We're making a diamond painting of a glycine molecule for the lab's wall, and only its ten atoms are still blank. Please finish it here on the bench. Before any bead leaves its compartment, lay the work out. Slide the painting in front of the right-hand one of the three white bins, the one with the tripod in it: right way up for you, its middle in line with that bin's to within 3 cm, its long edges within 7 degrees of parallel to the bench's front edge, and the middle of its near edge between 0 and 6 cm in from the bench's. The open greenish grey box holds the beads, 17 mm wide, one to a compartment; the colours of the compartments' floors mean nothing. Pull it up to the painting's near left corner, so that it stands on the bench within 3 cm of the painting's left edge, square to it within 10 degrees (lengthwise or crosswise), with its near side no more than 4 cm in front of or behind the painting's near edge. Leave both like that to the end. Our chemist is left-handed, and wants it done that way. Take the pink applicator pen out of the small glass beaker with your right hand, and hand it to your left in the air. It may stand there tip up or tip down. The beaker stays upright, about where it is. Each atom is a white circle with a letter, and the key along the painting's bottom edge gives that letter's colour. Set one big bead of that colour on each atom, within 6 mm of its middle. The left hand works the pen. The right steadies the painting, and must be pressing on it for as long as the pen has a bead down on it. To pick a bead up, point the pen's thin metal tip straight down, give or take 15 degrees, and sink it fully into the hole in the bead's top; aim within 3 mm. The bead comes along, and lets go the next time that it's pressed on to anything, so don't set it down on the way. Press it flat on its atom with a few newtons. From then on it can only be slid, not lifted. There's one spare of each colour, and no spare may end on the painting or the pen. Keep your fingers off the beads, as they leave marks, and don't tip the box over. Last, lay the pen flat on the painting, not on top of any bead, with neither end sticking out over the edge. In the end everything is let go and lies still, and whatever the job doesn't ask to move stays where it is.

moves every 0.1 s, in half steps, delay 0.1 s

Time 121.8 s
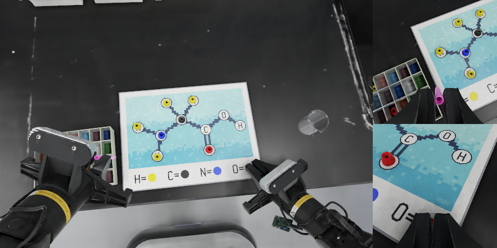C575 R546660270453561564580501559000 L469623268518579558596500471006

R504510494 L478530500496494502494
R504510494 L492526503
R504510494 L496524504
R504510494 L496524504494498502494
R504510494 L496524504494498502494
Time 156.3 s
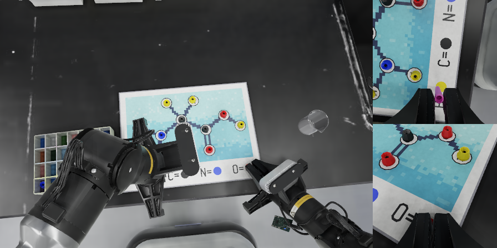C575 R546660270453561564580501559000 L495638265522597506520501402006

R504510494 L536520505
R504510494 L546524506
R505510492 L550530508
R504510494 L552534508
R504510494 L550540508
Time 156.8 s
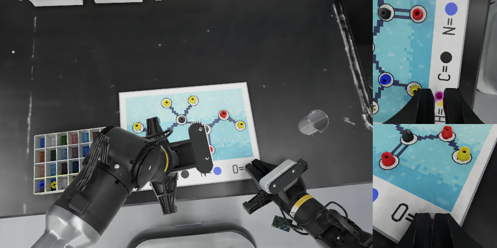C575 R546660270453561564580501559000 L502641267523597505519501402007

R505510492 L550544508
R505510492 L546548508
R504510494 L542550507
R505510492 L536550505
R504510494 L532550504
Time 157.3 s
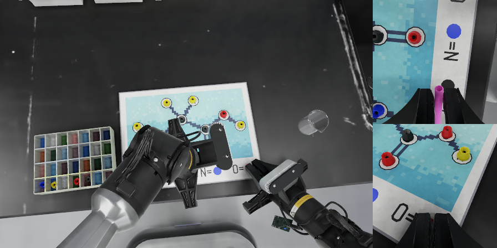C575 R546660270453561564580501559000 L510649269522597505519501402007

R505510492 L528546504
R505510492 L524542504
R505510492 L522534502
R504510494 L518528499
R505510492 L516518499
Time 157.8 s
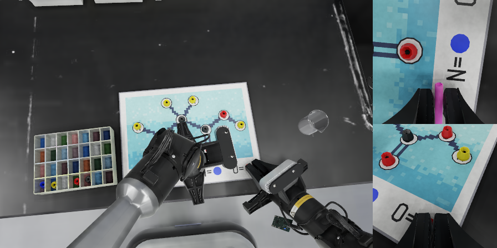C575 R546660270453561564580501559000 L514659270521598504519500402007

R504510494 L514512499
R504510494 L510506497
R505510492 L510500495
R504510494 L508498495
R504510494 L508498495
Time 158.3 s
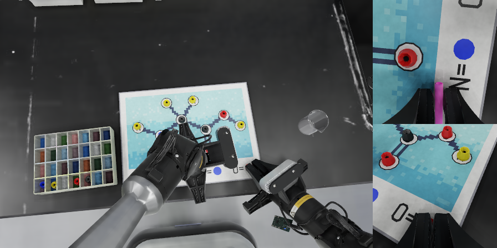C575 R546660270453561564580501559000 L515662270521598504520500402007

R505510492 L508498495
R504510494 L508498495
R504510494 L506496494
R505510492 L504496496
R504510494 L502496496
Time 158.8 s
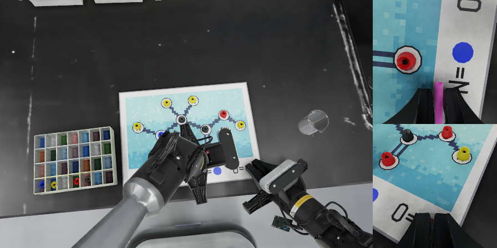C575 R546660270453561564580501559000 L516662270522597505520501402007

R505510492
R505510492
R505510492
R504510494
R504510494
R505510492 L500498502500500500514
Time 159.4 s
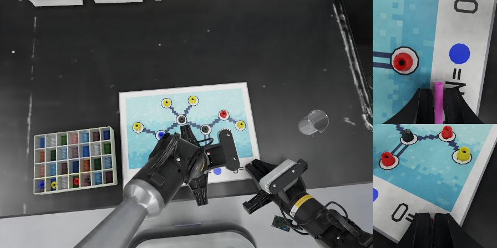C575 R546660270453561564580501559000 L516662269523597505520500402007

R505510492 L500498502500500500506
R505510492
R505510492
R504510494
R504510494
